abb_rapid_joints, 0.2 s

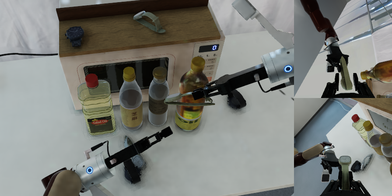R joints 99 54 -100 -82 102 44 42, 500 -93 293, 11 87 -47, 70 -41 -59, 14. L joints -23 27 32 -79 96 -37 51, 452 -15 234, 19 -92 33, 52 -19 -83, 32. Camera 110 90 833, 59 -11 -80, -18 -98 0
T_ROB_R: MoveAbsJ [98.6,54.0,-100.2,-82.3,102.3,43.6,41.6], vmax, fine, tool0;
T_ROB_R: g_MoveTo 14.4;
T_ROB_L: MoveAbsJ [-23.1,26.9,32.3,-79.5,95.7,-37.2,50.8], vmax, fine, tool0;
T_ROB_L: g_MoveTo 31.9;

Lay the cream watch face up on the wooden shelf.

T_ROB_R: MoveAbsJ [99.8,52.8,-99.3,-80.9,102.2,42.1,36.9], vmax, fine, tool0;
T_ROB_R: g_MoveTo 0.0;
T_ROB_L: MoveAbsJ [-20.2,30.1,29.8,-85.9,92.6,-39.1,41.2], vmax, fine, tool0;
T_ROB_L: g_MoveTo 31.8;
